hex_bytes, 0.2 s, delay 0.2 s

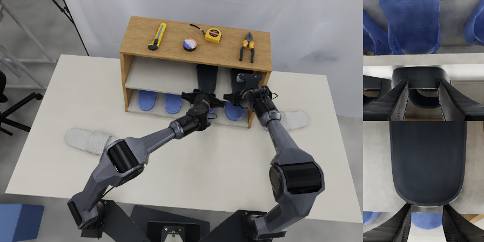R 261 737 435, 7 87 48, 99 0 -14, 32. L 113 727 459, 19 57 80, -97 0 24, 32. Camera 893, 3 91 42, 100 -3 0

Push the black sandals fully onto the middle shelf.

75C8427888087CC7C5AEA8CB85B7197B1878774AD0
